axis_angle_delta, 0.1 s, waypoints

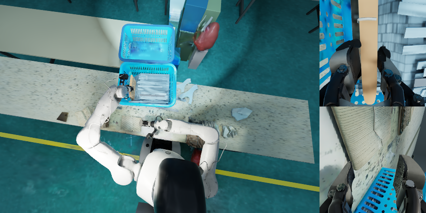R 283 242 76, -9 87 -49, 1 49 87, 60. L 584 393 135, 47 -4 -88, 10 -99 10, 22. Camera 299 81 1013, 17 3 -98, 15 -99 0

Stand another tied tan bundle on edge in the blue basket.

right position: 0.0 0.5 -0.4; rotation: -0.16 -0.99 0.01 1.6; gripper: 6.0
left position: 0.1 -0.1 -0.9; rotation: -0.27 -0.36 -0.89 1.4; gripper: 0.0
